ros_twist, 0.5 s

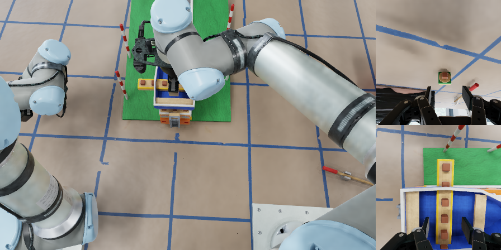R 429 6 198, 15 2 -99, 99 2 15, 59. L 369 522 66, -25 66 -71, -94 -35 0, 59. Camera -4 -44 900, 39 1 -92, 5 -100 1

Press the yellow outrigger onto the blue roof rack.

right_twist: {linear: {x: 0.002, y: 0.000, z: -0.015}, angular: {x: 0.00, y: 0.00, z: 0.00}}
right_gripper: {position: 0.060}
left_twist: {linear: {x: 0.000, y: 0.000, z: 0.000}, angular: {x: 0.00, y: 0.00, z: 0.00}}
left_gripper: {position: 0.059}
